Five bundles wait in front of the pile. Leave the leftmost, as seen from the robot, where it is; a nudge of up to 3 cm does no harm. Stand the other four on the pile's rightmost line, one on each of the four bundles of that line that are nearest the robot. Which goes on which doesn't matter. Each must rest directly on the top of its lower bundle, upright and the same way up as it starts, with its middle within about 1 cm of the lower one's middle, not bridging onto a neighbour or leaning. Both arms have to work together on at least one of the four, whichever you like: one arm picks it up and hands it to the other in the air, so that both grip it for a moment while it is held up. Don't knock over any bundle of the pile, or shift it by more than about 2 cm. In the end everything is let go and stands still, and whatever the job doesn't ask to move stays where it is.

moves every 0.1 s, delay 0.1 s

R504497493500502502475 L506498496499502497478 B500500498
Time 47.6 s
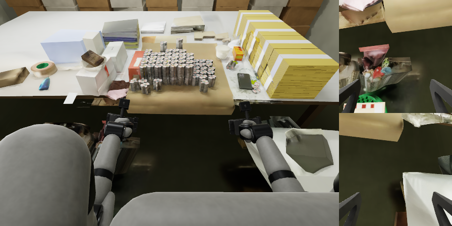C546 R591656384515567573598481498089e577602267 L448652388487564576597522497089e457601269

R508495486500504504475 L508497491498505495478
R519491471499509506486 L519493481497510494489
R526490458498512506500 L525493472495513495500
R531485448498515506500 L537491463495518495500
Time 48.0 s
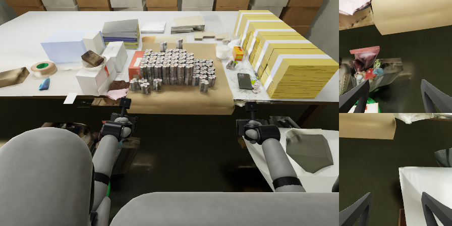C546 R595652378516567572599487491062e576604261 L454648384499565576598515488066e454601264

R532485441497517506500e478514461 L542489458495521495500
R534483439497518506500e472512466 L545488455495523496500
R530484440497517507500 L546488454494523496500
R531483441497516508500 L546486455495523496500
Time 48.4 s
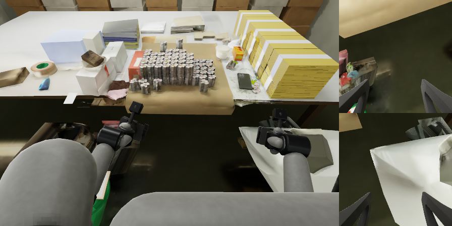C546 R609643355528571565594493467063e569609248 L473642368527568568591506459067e445600253

R531481442497516508500 L546486455497523496500
R527482449498515506500 L545487455497523499500
R522485456498513504500 L546487456497523501500
R514490469498509503500 L538487464499520502500
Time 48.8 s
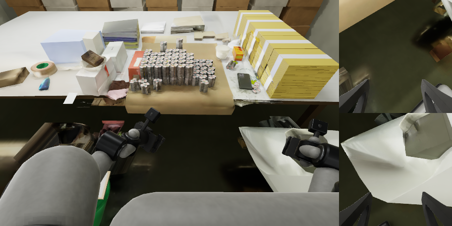C546 R622635333536575556585499447063e563610242 L494635350551568552573499431067e436595248

R510493479499506502500 L529489471499516503500
R502497491 L518493481500511503500e483482512
R501500496 L512494487500508502500e485483513
R498502499 L501497497501503503500
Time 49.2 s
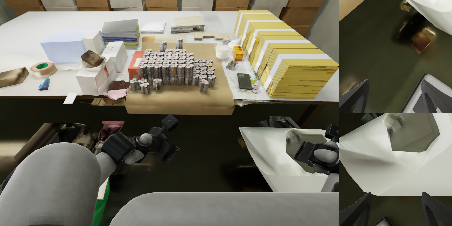C546 R626632326539576552581499441063e561610241 L507632338560570539556497418067e430590249

R498501499 L498498502
R498502499 L497499502
R499501499 L497500502
R499501500 L497500502
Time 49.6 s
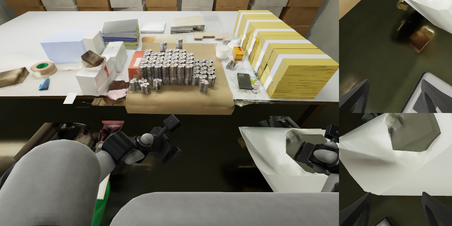C546 R626632326538577552581500441063e561610241 L508631337560570538555498416067e428588251

L497500502
L497500502
L498500501
hold
B505501502
B509503504
B514504505
B517505505
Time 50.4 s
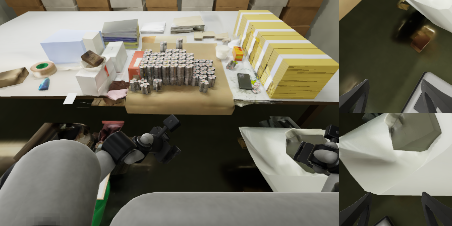C546 R626633326538577552581500441063e560610241 L507631338560570538555499417067e428587251

B518506505
B519506506
B519506506
B519506506
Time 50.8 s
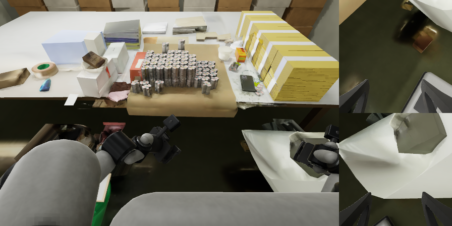C546 R623635329537577552581500442063e558612244 L505633340560570539555499417067e426590253

B519506506
B519506506
B519506506
B519506506
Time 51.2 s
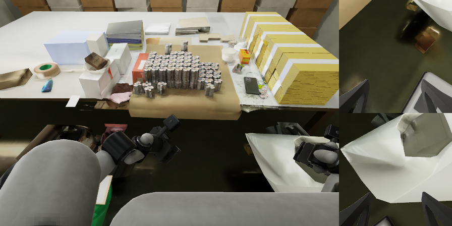C547 R624634323537577552581500442063e559612238 L506633334559570539556499417067e427589247

B519507506
B518507506
B518507506
B518506506
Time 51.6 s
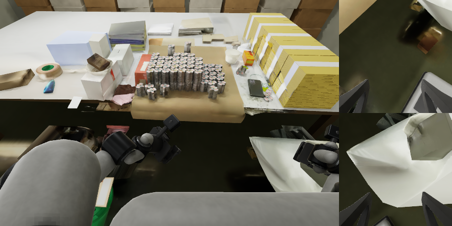C546 R622636322537577552581500442063e557614237 L504635333560570539555499417067e425591247

B519506506
B519506506
B519506506
B519506506
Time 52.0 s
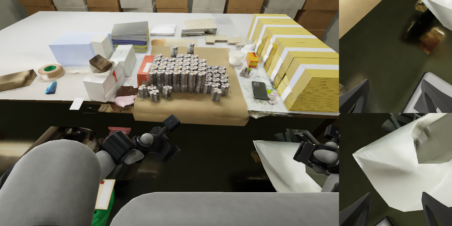C546 R623635324537577552581500442063e559612238 L505633334559570539556499417067e426589247

B519506506
B519506506
B519506506
B519506506
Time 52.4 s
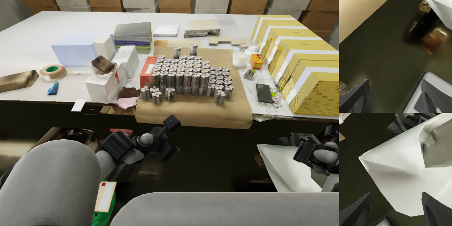C546 R623636323537577552581500442063e558614238 L504634334559570539556499417067e426591247

B519506506
B519506506
B519506506
B518506506
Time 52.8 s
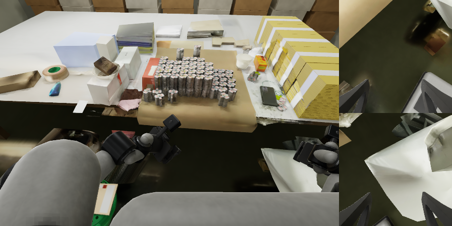C546 R620636323537577552581500442063e555614238 L502635334559570539555499417067e423591248

B518506506
B518506506
B519506506
B519506506
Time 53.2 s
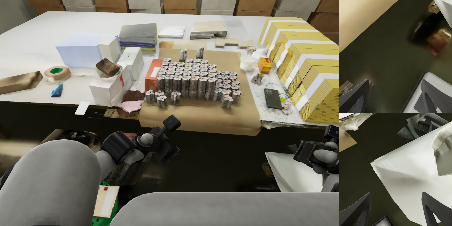C546 R621634325537577552581500441063e557612240 L503633337560570539555499417067e424589250

B519506506
B519506506
B519506506
B519506506
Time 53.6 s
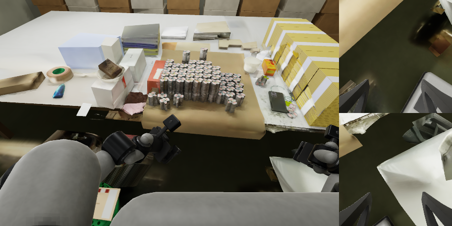C546 R619631325537577552581500442063e554608240 L500629336559570539556499417067e422586249

B519506506
B519506506
B519506506
B519507506
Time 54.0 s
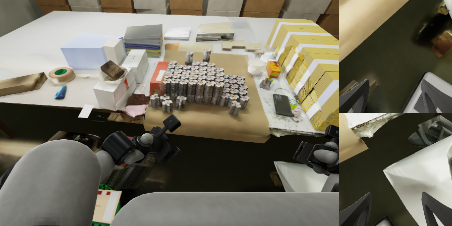C546 R621633324537577552581500442063e557611239 L503632335559570539556499417067e424588247

B519507506
B519506506
B519506506
B519506506
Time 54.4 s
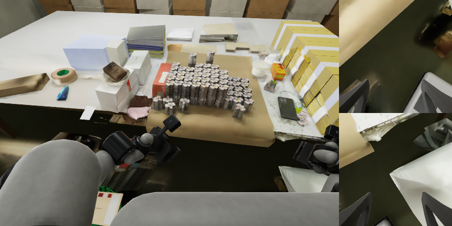C546 R622635326537577552582500442063e558613240 L504634336559570539556499417067e426590249

B519506506
B519506506
B519506506
B518506506
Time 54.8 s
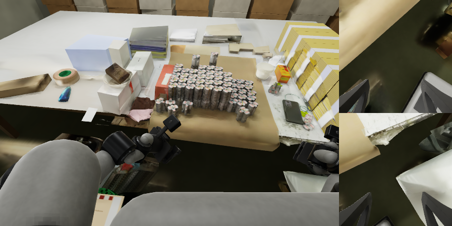C546 R622635328536577553582500443063e559613241 L503634336559570540557499418067e426590248

B518506506
B518506506
B519506506
B519506506
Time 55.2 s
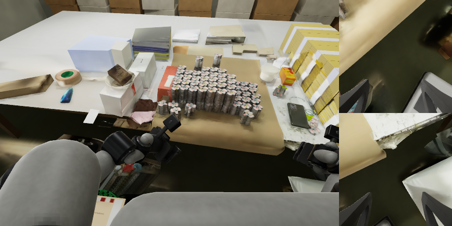C546 R622633323537577552581500442063e557610238 L504631334559570539555499417067e425588248

B519506506
B519506506
B519506506
B519506506
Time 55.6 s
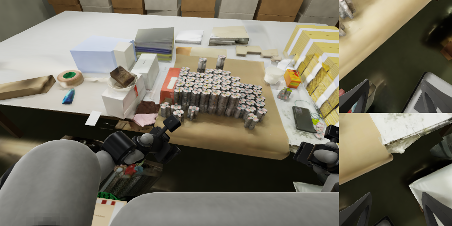C546 R617633322538577552581500441063e552611237 L499632334560570538555499416067e420588247

B519506506
B519506506
B519506506
B519506506
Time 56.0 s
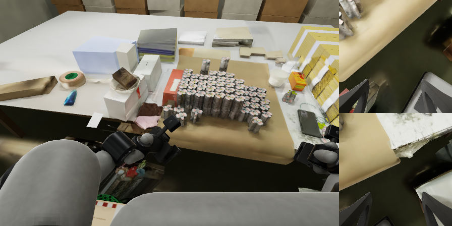C546 R621634323537577552581500442063e557611238 L503632334559570539556499417067e425589246

B519506506
B519506506
B519506506
B519506506
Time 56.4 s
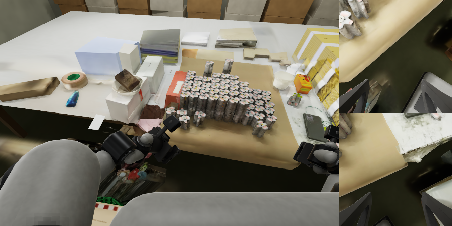C546 R621636329537577553582500443063e558613243 L503634338559570540557499418067e425590250

B519506506
B519506506
B519506506
B519506506
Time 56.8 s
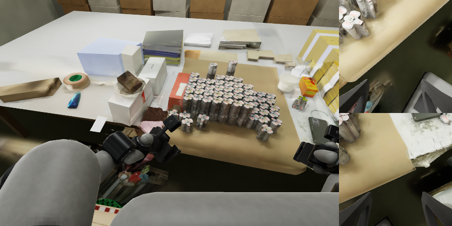C547 R621636325537577552582500442063e557614239 L502635335559570539556499417067e424591248

B519506506
B519506506
B519506506
B519506506
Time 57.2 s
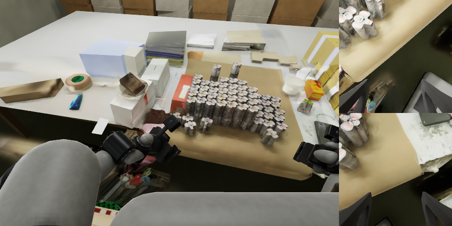C547 R622635322538577552581500441063e556612238 L504633334560570538555499416067e424590248

B519506506
B519506506
B519506506
B519506506
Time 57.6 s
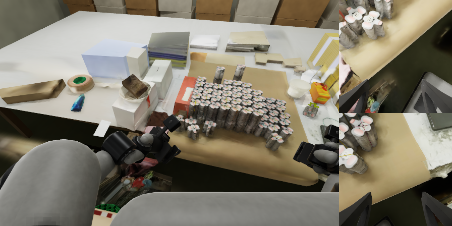C546 R622630329537577552581500442063e557607244 L503628340559570539556499417067e425585253

B519506506
B519506506
B519506506
B519506506
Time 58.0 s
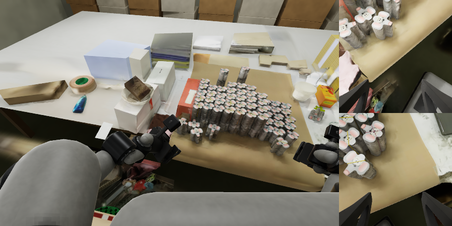C547 R622635323537577552581500441063e557612238 L504633335560570539555499417067e425589248

B519506506
B518506506
B518506506
B519506506
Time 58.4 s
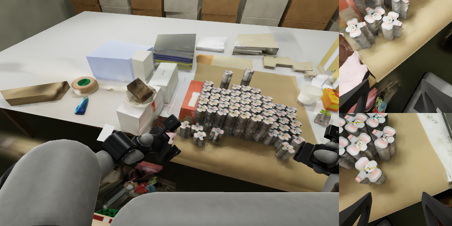C546 R621635324538577552581500441063e556613239 L503634335560570539555499417067e424590249

B519506506
B519506506
B519505506
B519505506
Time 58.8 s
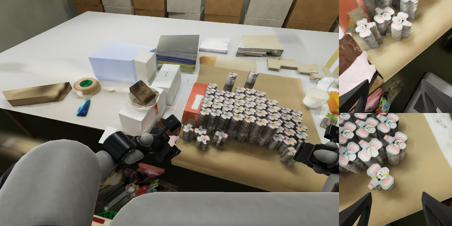C546 R624635322538577552581500441063e559613237 L506634333560570539555499417067e427590247

B514504505
B509503503
B505502501
hold
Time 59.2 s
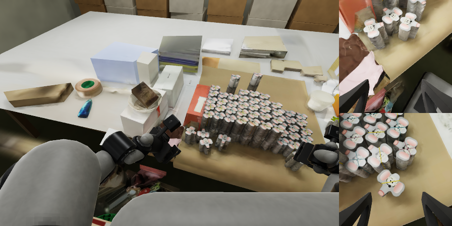C545 R621634331538577552581500441063e556611246 L503632342560570539555499417067e424588256

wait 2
R500510505
R500520510500499499500
R503535516
R509542517
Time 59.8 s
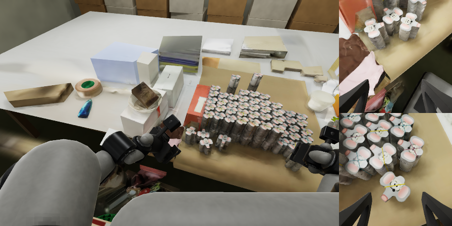C545 R621639333537576553581501442063e556611246 L503632342560570539555499417067e424588256

R509535513
R507519512
R505505508501499499471
R502501504500499499471
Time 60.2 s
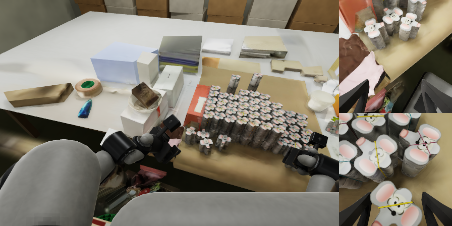C545 R624652337537577552581500442057e558611248 L503632342560570539555499417067e424588256

R500499502500499499483
R500500502500499499487
R500500501500499499487e497500503
R500500501500500500487e496500503
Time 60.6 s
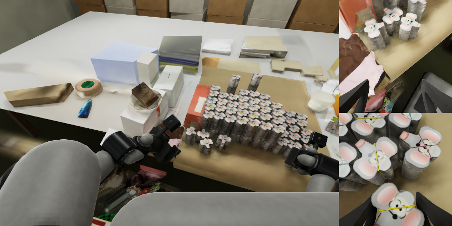C545 R625652338537577552582500442048e558611248 L503632342560570539555499417067e424588256

R500490498
R501480496500499500490
R507462495500496499490
R514452493500494499490
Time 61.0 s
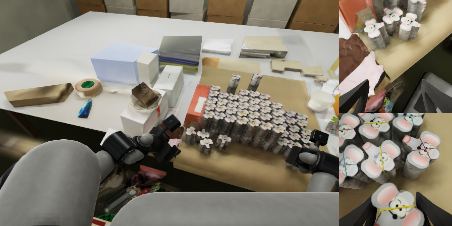C545 R624647337536577553583500444048e559611249 L503632342560570539555499417067e424588256

R521455506501492499490
R523463521501489499490
R528479540501488499490
R535489552500488499490
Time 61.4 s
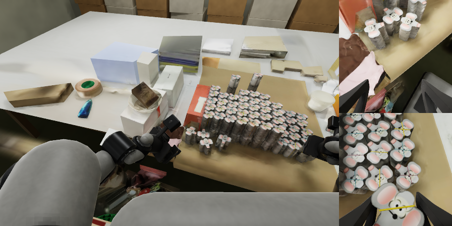C545 R631633341529577557589500454048e573607251 L503632342560570539555499417067e424588256

R535493563501489499490
R532490569501490498490
R529488565501492498490
R526487561501494498490
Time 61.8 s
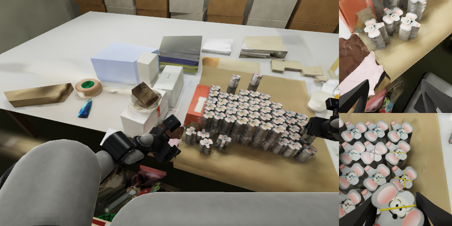C545 R644634364520578559595501468048e590596267 L503632342560570539555499417067e424588256

R520487547502497498490
R511489534
R505493517
R500498507
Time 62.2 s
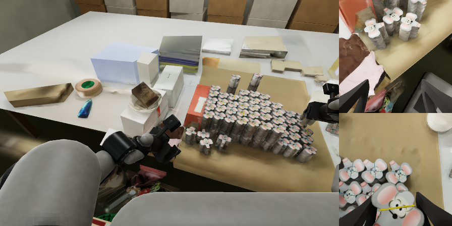C545 R651631380519577561596500471048e595585281 L503632342560570539555499417067e424588256

R499499502
R499499502
R499499502
R499499502
R499499501
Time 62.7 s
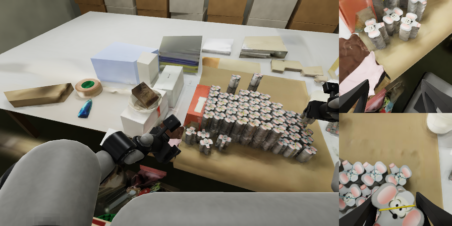C545 R651631381519577561596499471048e595584283 L503632342560570539555499417067e424588256

hold
hold
hold
R499508501
R497517502500500501490
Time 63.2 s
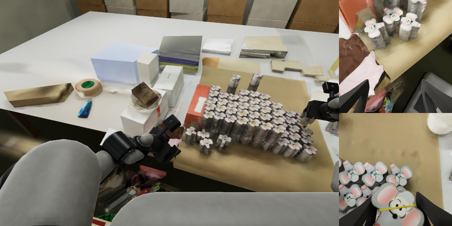C545 R651631382519576562596499471048e595584283 L503632342560570539555499417067e424588256

R496519501
R498513500
R501504501
hold
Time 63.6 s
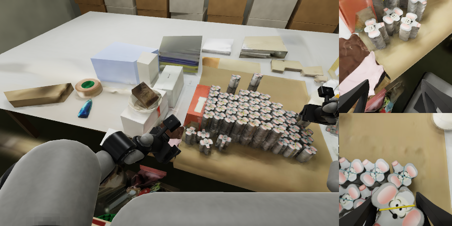C545 R650636382518577562596500472048e594584284 L503632342560570539555499417067e424588256

hold
hold
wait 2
R499501500500500500520
R499501500500500500520
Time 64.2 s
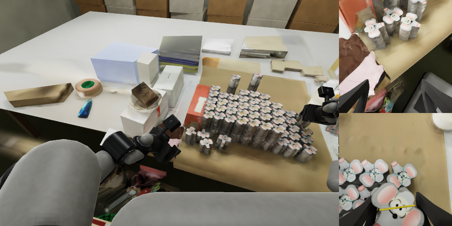C545 R650636382518577562596500472049e594584284 L503632342560570539555499417067e424588256

R499501499500500500516
hold
hold
hold
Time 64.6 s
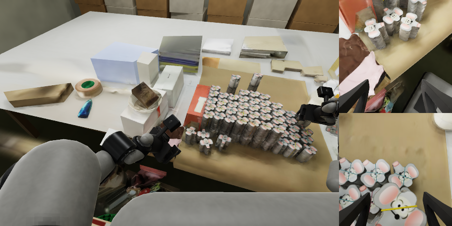C545 R650637382518576562596500472066e594584284 L503632342560570539555499417067e424588256

hold
R500493495
R498488491
R497478482
R497471476
R484474474501500500500
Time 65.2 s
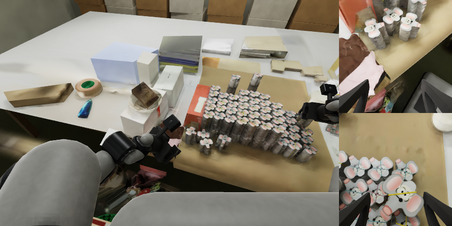C545 R647630379518576562596500472066e594588279 L503632342560570539555499417067e424588256

R471482474502500500500
R452491469504499500500
R443494464505499500500
R441497458503497500500
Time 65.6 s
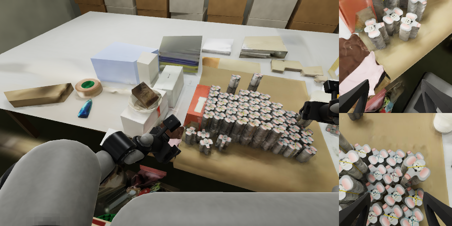C545 R634619369519572567596499474066e589597266 L503632342560570539555499417067e424588256

R444499455501496501500
R448506455498494501500
R449514456495492502500
R446528469492490502500
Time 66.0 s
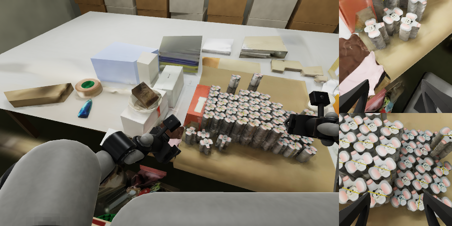C545 R611618353513571569598500482066e579606250 L503632342560570539555499417067e424588256

R444536482491488501500
R440538495492488501500
R441535501493490500500
R437526506496492500500
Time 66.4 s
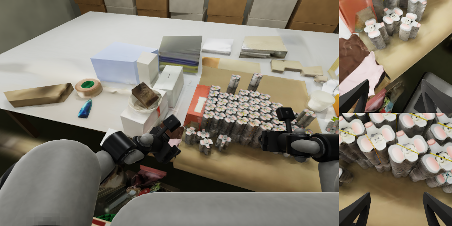C545 R587632347501579562600501497066e579606241 L503632342560570539555499417067e424588256

R438518507499493499500
R436506509502494500500
R436502507502494500500
R439496506503495500500
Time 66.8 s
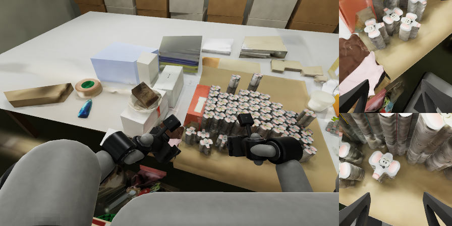C545 R559639348494580560600501509066e572608243 L503632342560570539555499417067e424588256

R443493505504496500500e468506506
R460493504504498500500e470505502
R470496502
R488501499
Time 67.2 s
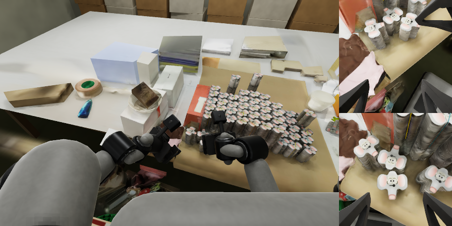C545 R539636350490577563599501514066e563610245 L503632342560570539555499417067e424588256

R496501500
hold
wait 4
R501510504500500499500
R502520508501500498500
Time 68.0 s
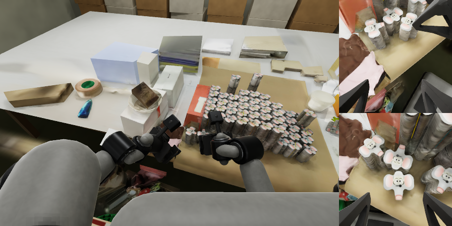C545 R537637350490577563599501514066e561610246 L503632342560570539555499417067e424588256

R501532513
R499537517e490501506
R500528516e484502505
R499517512
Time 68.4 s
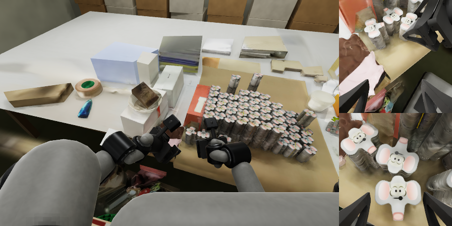C545 R537650355492577563599498514066e560610247 L503632342560570539555499417067e424588256

R498507506500500502471
R501504502500500500471
R501499502500500500483
R500498501500500500486
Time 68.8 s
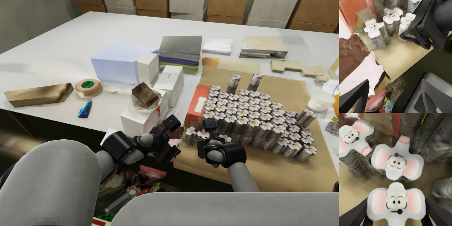C545 R536654357492577563599499514052e558611248 L503632342560570539555499417067e424588256

R500498501500500500486
R500498502501499501486
R501490497
R503483491
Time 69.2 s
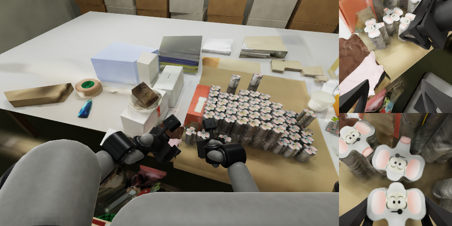C545 R536653357491577563599499514052e558611247 L503632342560570539555499417067e424588256

R513476483e500500482
R521478474e505499475
R543488473
R556497477
